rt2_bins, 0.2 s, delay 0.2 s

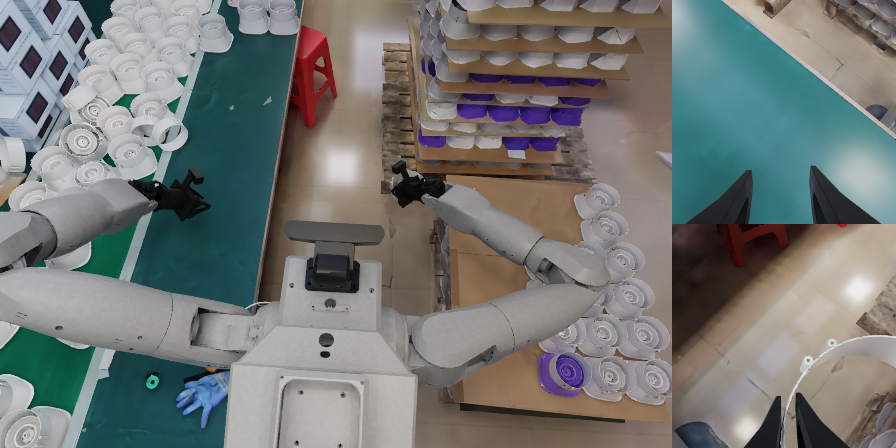R 599 -185 335, 49 47 -74, 67 -74 -3, 9. L 425 398 483, 42 -46 -78, -75 -66 -1, 35. Camera -187 -15 1496, 49 2 -87, 5 -100 1

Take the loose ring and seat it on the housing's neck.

0 141 111 122 127 127 115 255 113 145 127 127 127 139 152
